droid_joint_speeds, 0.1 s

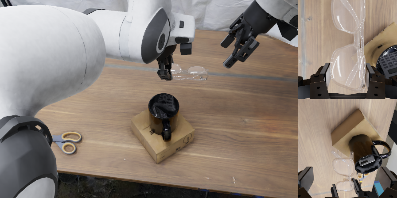R joints 9 9 -7 -102 28 100 41, 563 -124 332, -16 44 -88, -98 1 18, 85. L joints -5 3 -15 -123 -10 138 32, 556 25 264, 16 -20 -97, -99 -2 -16, 43. Camera 23 24 878, 56 6 -82, 11 -99 0

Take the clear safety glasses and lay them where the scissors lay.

[0.02, -0.01, 0.03, -0.10, 0.00, 0.10, 0.00, 0.00, -0.06, 0.04, -0.06, 0.03, 0.08, 0.05, -0.11, 0.96]
